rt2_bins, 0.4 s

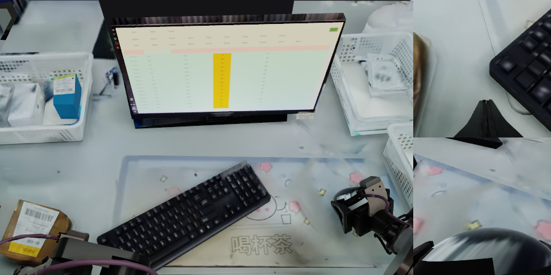R 272 -298 70, 82 36 -44, 41 -91 4, 84. L 150 359 52, 72 -15 -68, -24 -97 -3, 0. Camera -119 77 883, 59 -2 -81, -3 -100 0

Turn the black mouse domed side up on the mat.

0 118 131 114 114 163 102 21 128 128 128 128 128 128 255
